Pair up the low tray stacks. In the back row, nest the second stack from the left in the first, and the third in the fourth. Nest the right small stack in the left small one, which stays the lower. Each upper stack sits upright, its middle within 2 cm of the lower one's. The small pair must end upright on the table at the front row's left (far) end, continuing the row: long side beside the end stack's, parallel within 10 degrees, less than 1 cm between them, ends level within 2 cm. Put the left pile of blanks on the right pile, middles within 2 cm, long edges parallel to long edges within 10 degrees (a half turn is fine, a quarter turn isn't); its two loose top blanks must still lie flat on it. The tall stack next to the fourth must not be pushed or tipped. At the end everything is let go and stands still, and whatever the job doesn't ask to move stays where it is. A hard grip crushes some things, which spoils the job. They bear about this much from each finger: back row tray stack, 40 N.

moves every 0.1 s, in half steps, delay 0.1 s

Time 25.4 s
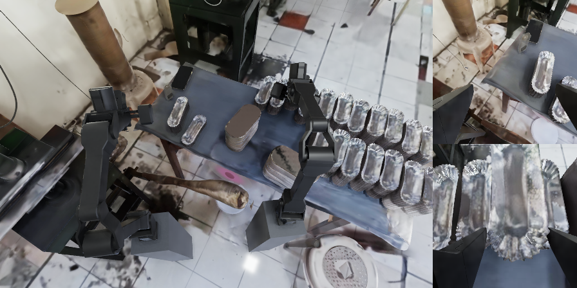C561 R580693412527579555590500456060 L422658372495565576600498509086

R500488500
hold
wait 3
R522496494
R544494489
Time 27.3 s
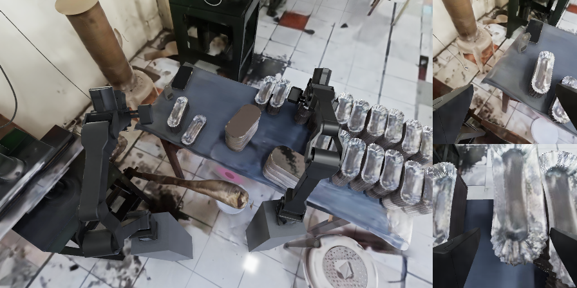C561 R596695407526579556590500457073 L422658372495565576600498509086

hold
hold
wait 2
R491494481
R481488463
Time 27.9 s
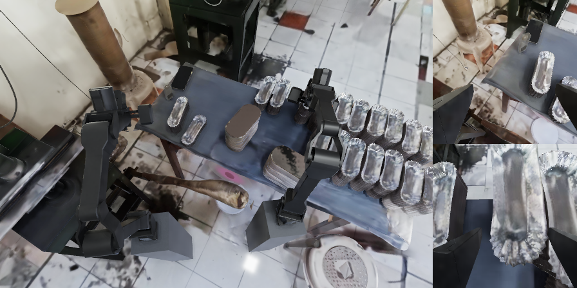C561 R596695407526579556590500457070 L422658372495565576600498509086

R469480447
R464478438
R428494475497502501500
R395516515494502504500
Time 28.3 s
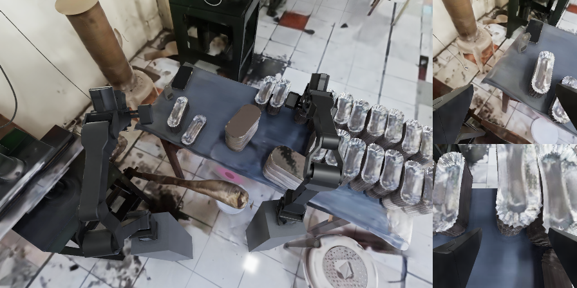C561 R591692398526578556591501458070 L422658372495565576600498509086

R380528539494502504500
R386530541495502502500
R408524536
R431516527498500504500
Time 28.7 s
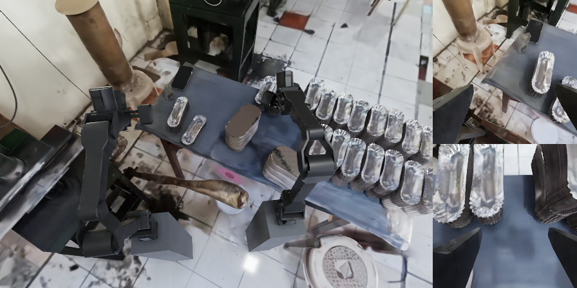C561 R569696403525581553590500457070 L422658372495565576600498509086

R468506514
R489502504
hold
hold
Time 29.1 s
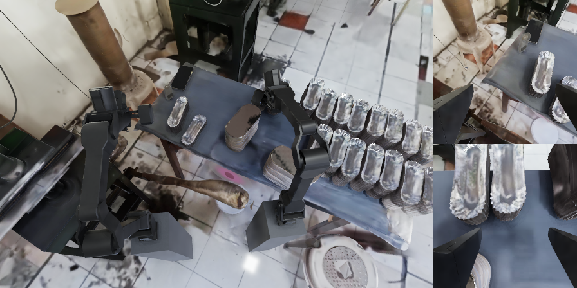C561 R560698406524582552590501456070 L422658372495565576600498509086

hold
R502526505487500505500
R504552511473502512500
R508562517469502515500
R508558521473500512500
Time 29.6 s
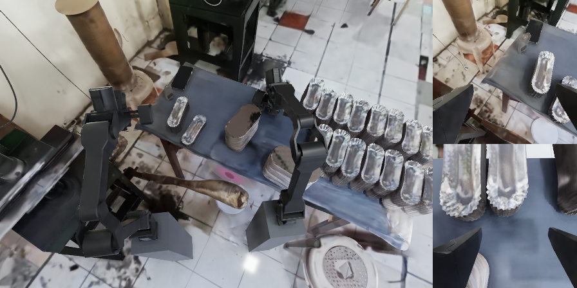C561 R561703407522587545590500456070 L422658372495565576600498509086

R512542527484500506500
R517530531495500502500
R516512533508500497500
R513504530516500494500
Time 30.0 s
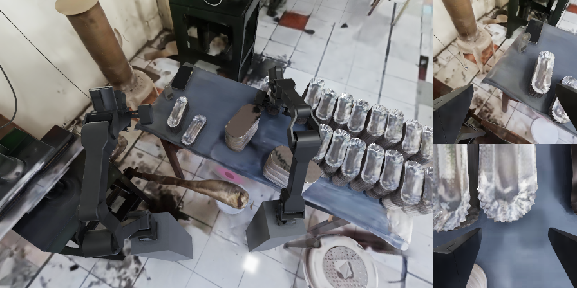C561 R564713413517593534589500455070 L422658372495565576600498509086

R498500523511500494500
R486498516
R490498513506500496500
R501500512511500496500
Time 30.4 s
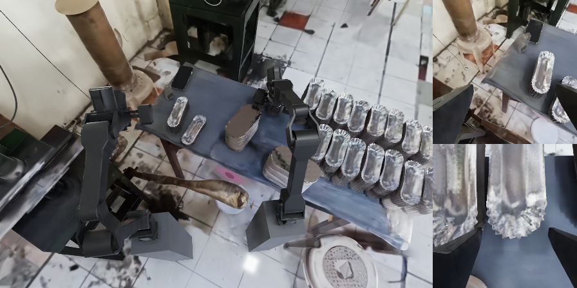C561 R563713417520590540590500456070 L422658372495565576600498509086

R514500513519500491500
R520500515525502489500
R516500514521502487500
R510498511517500492500
